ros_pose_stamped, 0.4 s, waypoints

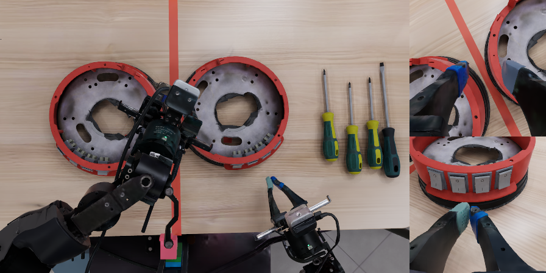R 203 -198 68, 85 40 -35, 42 -91 0, 3. L 363 -14 137, 62 -20 -76, -44 -89 -13, 34. Camera 296 -39 808, 0 -4 -100, -2 -100 4
right_pose: {position: {x: 0.2025, y: -0.1978, z: 0.0676}, orientation: {x: -0.802, y: -0.177, z: -0.557, w: 0.124}}
right_gripper: {position: 0.0025}
left_pose: {position: {x: 0.3629, y: -0.0143, z: 0.1370}, orientation: {x: 0.907, y: -0.237, z: 0.347, w: 0.017}}
left_gripper: {position: 0.0343}

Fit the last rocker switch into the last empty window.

finished: true
